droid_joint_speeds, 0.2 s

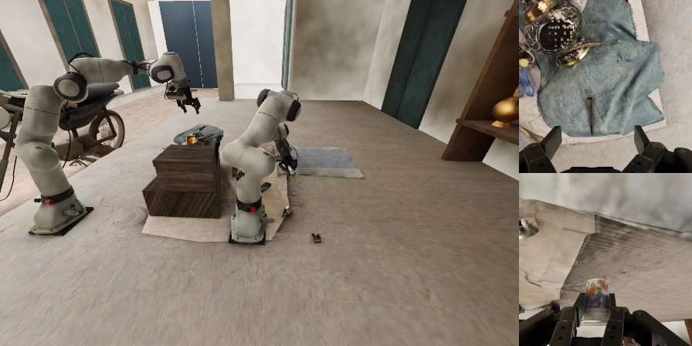R joints -35 44 24 -98 -42 87 -14, 419 -717 59, -71 -33 -62, 40 -92 2, 33. L joints -31 27 -24 -69 22 108 140, 537 -60 415, 29 -8 -95, 26 97 0, 88. Camera -814 -565 745, 87 5 -49, 5 -100 0

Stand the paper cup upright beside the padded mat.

[0.00, 0.01, 0.00, 0.00, -0.01, -0.01, -0.01, 1.00, 0.00, 0.00, 0.00, 0.00, 0.00, 0.00, 0.00, 0.00]
